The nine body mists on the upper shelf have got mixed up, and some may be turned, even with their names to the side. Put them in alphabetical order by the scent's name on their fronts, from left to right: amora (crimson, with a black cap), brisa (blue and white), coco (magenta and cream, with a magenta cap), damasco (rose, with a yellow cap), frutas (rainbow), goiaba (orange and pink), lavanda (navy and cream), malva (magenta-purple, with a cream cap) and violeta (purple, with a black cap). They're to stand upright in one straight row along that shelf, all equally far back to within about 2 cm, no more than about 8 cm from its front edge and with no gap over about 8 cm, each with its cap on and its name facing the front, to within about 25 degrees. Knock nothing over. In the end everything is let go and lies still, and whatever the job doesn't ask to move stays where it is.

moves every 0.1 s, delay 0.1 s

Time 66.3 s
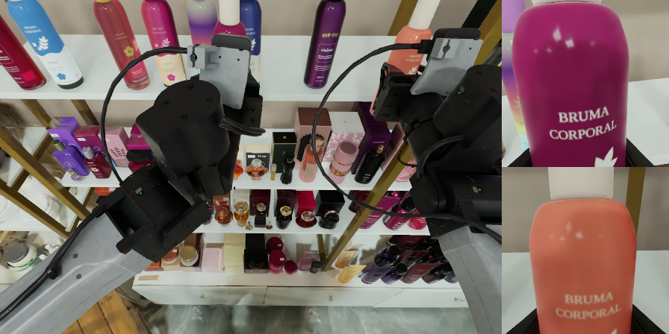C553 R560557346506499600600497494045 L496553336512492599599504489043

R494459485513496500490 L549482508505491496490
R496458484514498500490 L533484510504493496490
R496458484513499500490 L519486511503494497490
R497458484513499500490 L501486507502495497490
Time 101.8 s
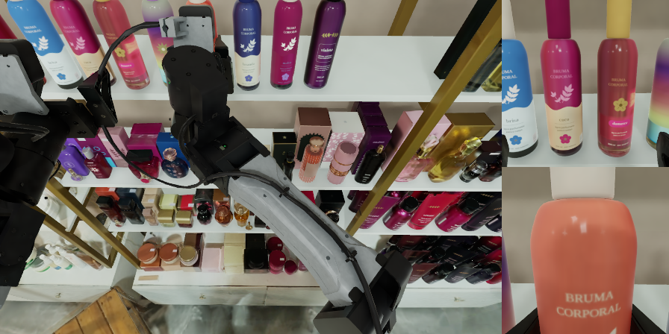C553 R479552359502485599600497497045 L433552333501487599600498499098

R500510501
R500510501497499499505
R500510501497499499500
R500510501497499499514
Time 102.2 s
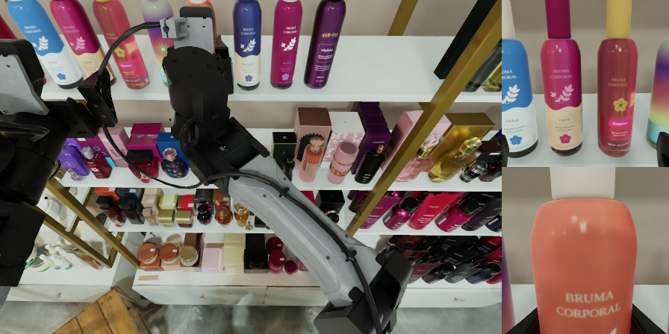C553 R479552359501485599600498498046 L433552333501487599600498499098

R500509502497500498505
R500508501497500498511
R501502500499501499506
R502499500500501500505
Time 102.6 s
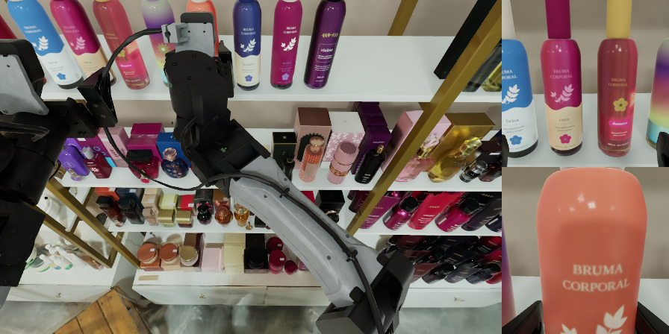C553 R479555360500488599600496499060 L433552332501487599600498499098

R502498500
R502495495
R502493491
R502491481
R504490471
R503487457
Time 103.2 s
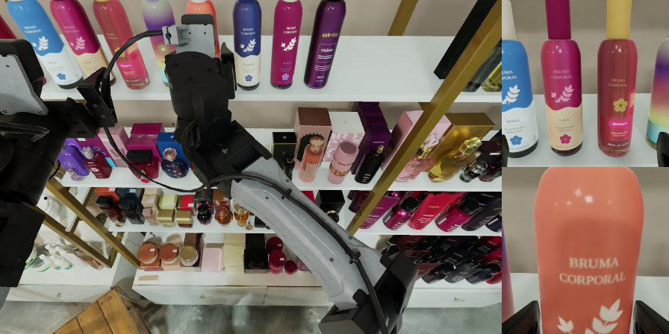C553 R479555358501489599600495499060 L433552332501487599600498499098

R503483448
R504482443503502502524
R506484443503503502524
R507488455503504502526
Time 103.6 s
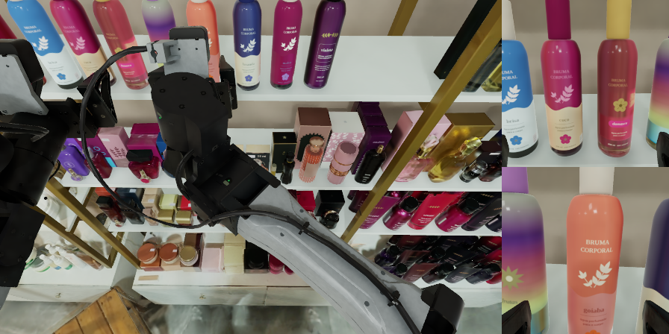C553 R478553342498489599600495502077 L433552332501487599600498499098

R507492468502504502515
R506495484502504501508
R504498493501504500500
R503498497501503500500
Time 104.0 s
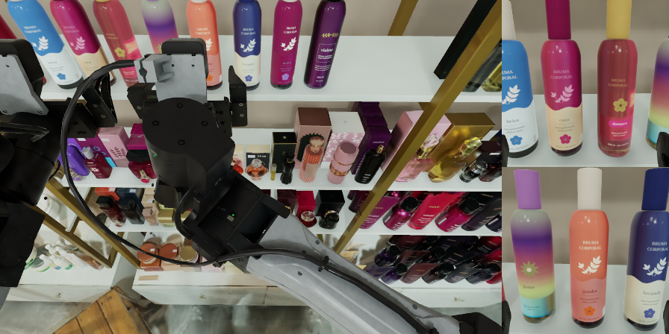C553 R480551332500488599600497500098 L433552332501487599600498499098

R501498497
R500498497
R500498497
R500498498
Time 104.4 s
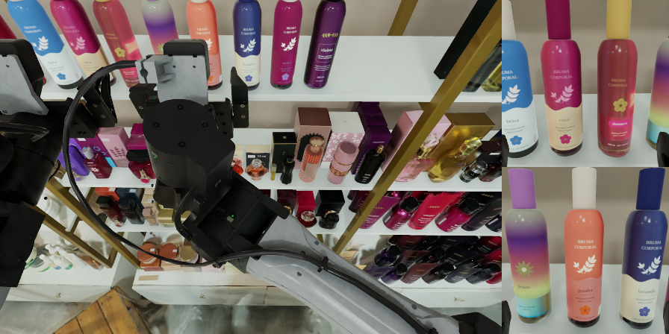C553 R480550331501488599600497498098 L433552332501487599600498499098

R500498499
hold
hold
hold
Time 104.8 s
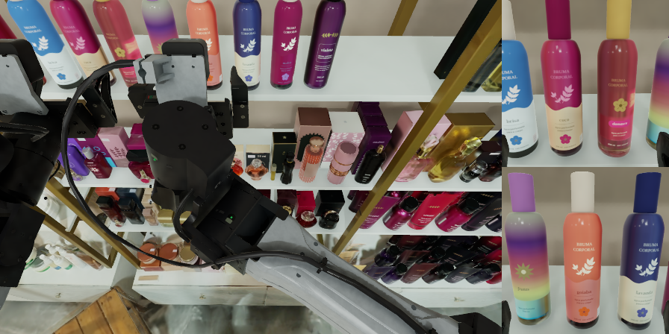C553 R480550331502487599600497498098 L433552332501487599600498499098

hold
hold
hold
hold
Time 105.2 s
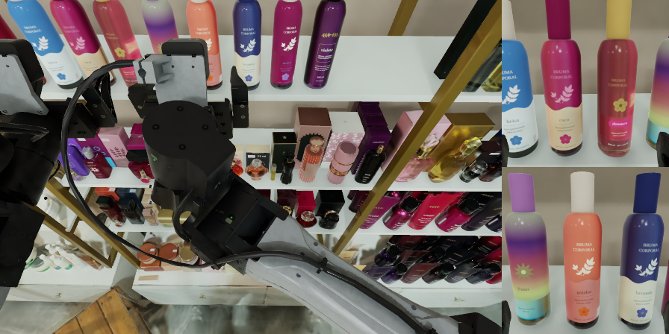C553 R480550331502487599600497498098 L433552332501487599600498499098

hold
hold
hold
hold
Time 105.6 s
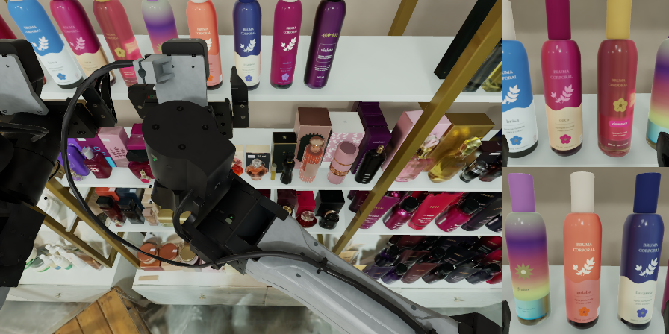C553 R480550331502487599600497498098 L433552332501487599600498499098

hold
hold
hold
hold
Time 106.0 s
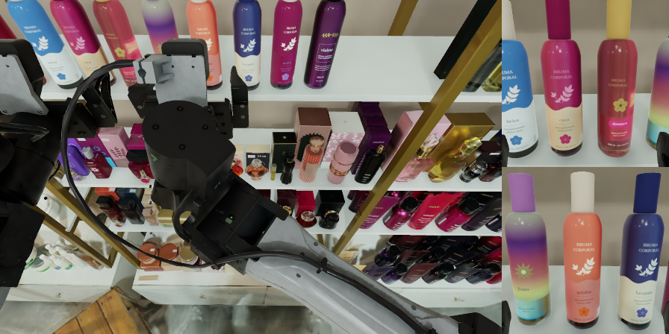C553 R480550331502487599600497498098 L433552332501487599600498499098

done
